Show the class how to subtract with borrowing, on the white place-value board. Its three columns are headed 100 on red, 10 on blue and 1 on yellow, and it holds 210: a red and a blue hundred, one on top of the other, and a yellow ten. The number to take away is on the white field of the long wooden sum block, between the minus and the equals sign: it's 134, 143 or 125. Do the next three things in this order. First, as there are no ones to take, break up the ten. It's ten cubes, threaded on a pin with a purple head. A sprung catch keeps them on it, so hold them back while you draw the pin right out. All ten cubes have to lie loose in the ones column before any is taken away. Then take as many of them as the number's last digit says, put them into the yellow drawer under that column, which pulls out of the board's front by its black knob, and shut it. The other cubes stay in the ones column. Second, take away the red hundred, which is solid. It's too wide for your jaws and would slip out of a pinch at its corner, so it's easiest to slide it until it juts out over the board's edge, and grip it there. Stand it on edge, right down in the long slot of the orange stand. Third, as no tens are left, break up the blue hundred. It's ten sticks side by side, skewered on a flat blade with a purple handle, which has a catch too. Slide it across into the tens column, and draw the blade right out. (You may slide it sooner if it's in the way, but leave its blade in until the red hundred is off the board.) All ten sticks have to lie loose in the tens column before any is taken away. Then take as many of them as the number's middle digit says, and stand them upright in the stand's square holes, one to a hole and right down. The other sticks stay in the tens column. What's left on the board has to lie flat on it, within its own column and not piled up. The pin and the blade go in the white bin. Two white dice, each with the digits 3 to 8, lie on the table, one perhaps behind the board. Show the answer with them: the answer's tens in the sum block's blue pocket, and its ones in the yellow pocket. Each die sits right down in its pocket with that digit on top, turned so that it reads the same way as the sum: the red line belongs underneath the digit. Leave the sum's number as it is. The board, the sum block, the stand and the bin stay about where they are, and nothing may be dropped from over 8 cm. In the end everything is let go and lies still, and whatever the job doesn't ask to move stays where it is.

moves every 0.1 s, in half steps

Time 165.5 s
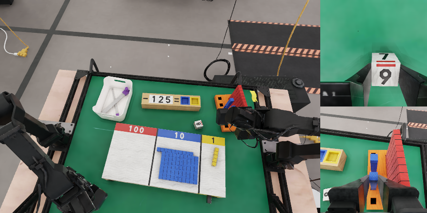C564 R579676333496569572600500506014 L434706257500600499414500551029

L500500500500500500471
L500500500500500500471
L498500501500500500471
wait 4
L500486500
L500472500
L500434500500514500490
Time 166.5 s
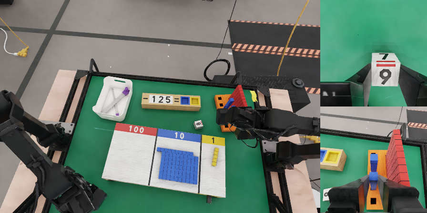C564 R579676333496569572600500506014 L435701257500600499414501551029

L498402501500530500490
L498386501501538497490
L497388504501538497490
L499432503499522498490
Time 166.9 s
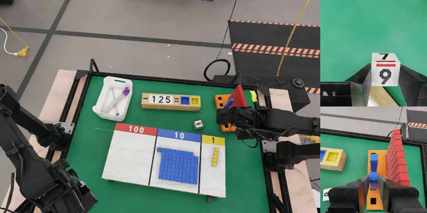C564 R579676333496569572600500506014 L434681257500600499429501570029

L498478501500508500490
hold
hold
hold
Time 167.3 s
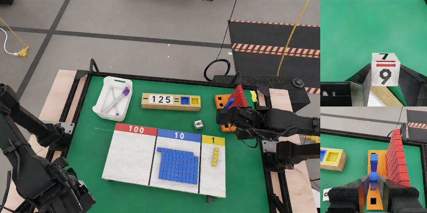C564 R579676333496569572600500506014 L434680257500600499430501571029

hold
L518496500
L559492505
L612490515502502499490
L648494535
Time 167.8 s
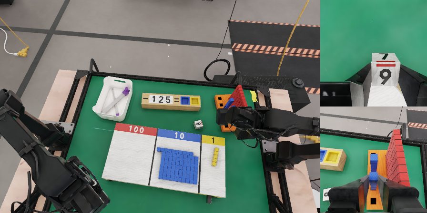C564 R579676333496569572600500506014 L449679259500600499430501571029

L656500555501504497490
L636504564
L588504551
L537502523
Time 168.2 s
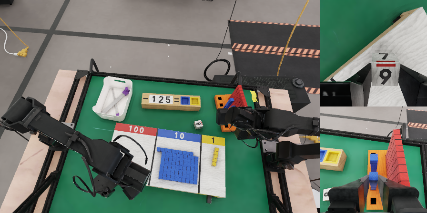C564 R579676333496569572600500506014 L472680269501600498431502573029

L507502505
hold
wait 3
L500506500
L500518500
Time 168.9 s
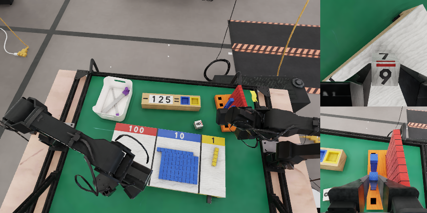C564 R579676333496569572600500506014 L472680269500600499431501573029

L500522500
L500514500
L500504500
hold
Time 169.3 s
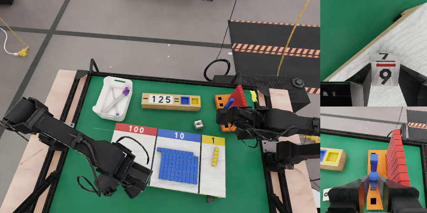C564 R579676333496569572600500506014 L472683269500600499431501573029

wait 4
L498500501499500503514
L500500500500500500507
L500500500500500500505
hold
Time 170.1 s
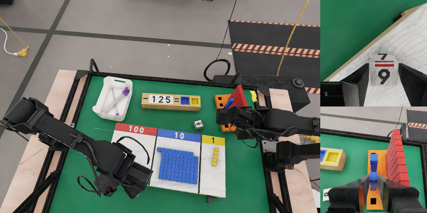C564 R579676333496569572600500506014 L472683269500600498431501573036

hold
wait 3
L497472499
L498444501
L504444516495488498500
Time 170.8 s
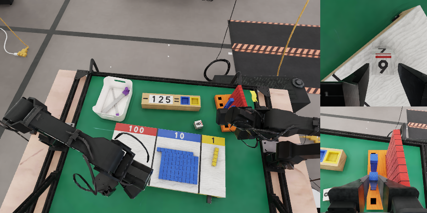C564 R579676333496569572600500506014 L472676270500600498431502572036

L509460534487474498500
L509482525490480498500
L503494510497492499500
hold
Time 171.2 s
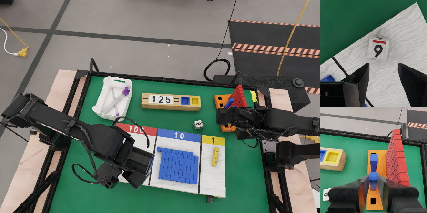C564 R579676333496569572600500506014 L474672273502600493423506564036

hold
L504502503498496501500
L516506509493484499500
L536512521483466498500
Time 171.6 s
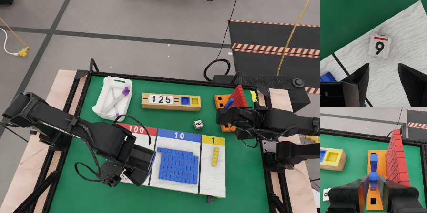C564 R579676333496569572600500506014 L476673275503599490419508558036

L554518537475448495500
L568520555468436495500
L577520572462426493500
L580516591457420491500
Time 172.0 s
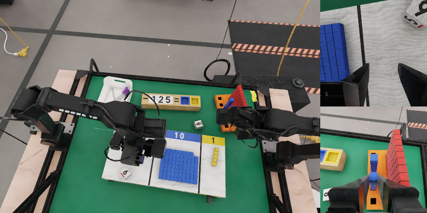C564 R579676333496569572600500506014 L489677286516595472403520512036

L580512612453414489500
L573506629450414488500
L559502641450418486500
L544498651449422484500
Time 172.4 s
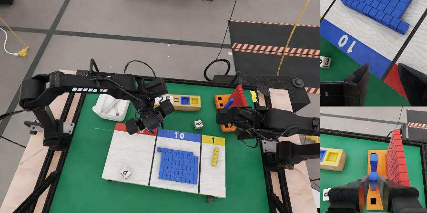C564 R579676333496569572600500506014 L502679312545580461417522448036

L525494654452428482500
L508492647454436481500
L493490637457444482500
L484490619464454483500
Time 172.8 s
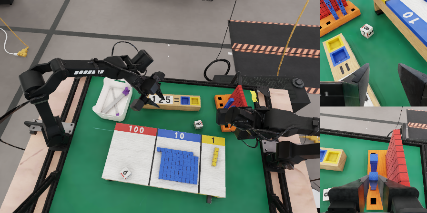C564 R579676333496569572600500506014 L504677340571562466451508413036

L477490598472464485500
L478494570479474491500
L486496541488486495500
L495500516495494498500
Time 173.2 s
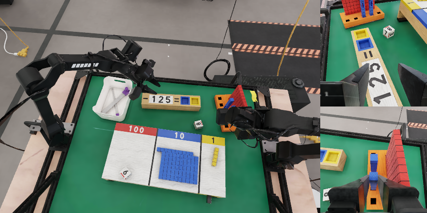C564 R579676333496569572600500506014 L501676353580553472467500406036

hold
hold
hold
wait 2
R500500500500500500531
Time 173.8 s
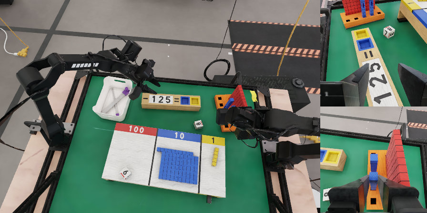C564 R579676333496569572600500506016 L501676353580553472467500406036

R500500500500500500531
R500500500500500500525
R500502500498500501507
hold
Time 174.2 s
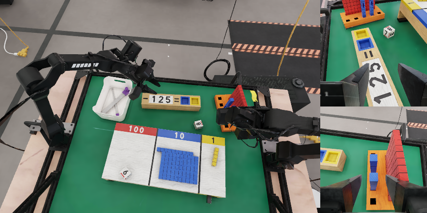C564 R579676333496570572600500506043 L501676353580553472467500406036

hold
hold
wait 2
R501474488
R503450476
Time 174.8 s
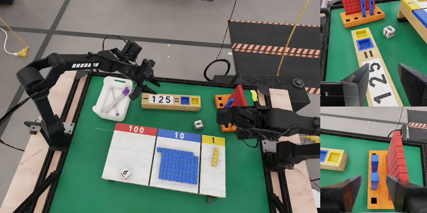C564 R579673332496570571600500507043 L501676353580553472467499406036

R475440479486496496500
R450446488474492489500
R430446492467490488500
R434450490466492487500
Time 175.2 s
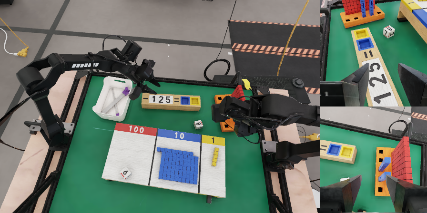C564 R569662329498581558599494512043 L501676353580553472467499406036

R460468494480496492500
R488488499495498498500
hold
hold
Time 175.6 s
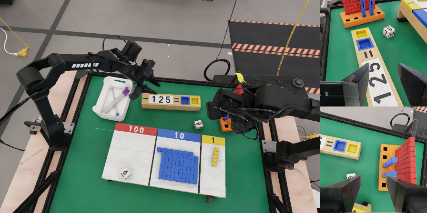C564 R566660328499585553599493513043 L501676353580553472467499406036

hold
R493510499496500497500
R480534497484498495500
R464564496468494492500
